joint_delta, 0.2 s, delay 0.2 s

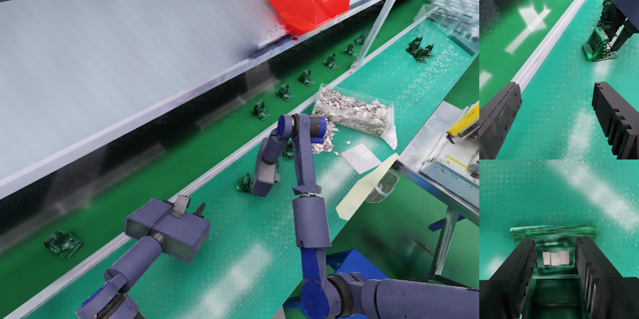R joints -49 115 95 -91 -21 105 104, 565 -157 26, 3 9 -99, -95 31 0, 23. L joints 53 91 -27 -112 19 73 -35, 467 40 138, 71 -41 -56, -50 -87 0, 44. Base. Head -8 55. Camera 219 -11 678, 56 -13 -82, -14 -99 6

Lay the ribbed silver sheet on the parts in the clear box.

R538473481449520588443499 L500500500500500500500501 B500500501 E500499
